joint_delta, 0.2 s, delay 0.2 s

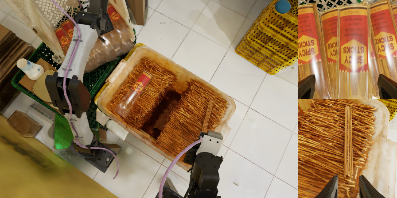R joints 30 54 59 -48 14 6, 261 -127 274, 75 14 -65, 25 -96 8, 24. L joints 22 120 113 -55 -21 -29, 453 477 194, 28 50 -82, 84 -55 -5, 72. Camera 151 14 925, 20 13 -97, 53 -85 -1

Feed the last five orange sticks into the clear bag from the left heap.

R500500500500500500501 L461323357518561584499
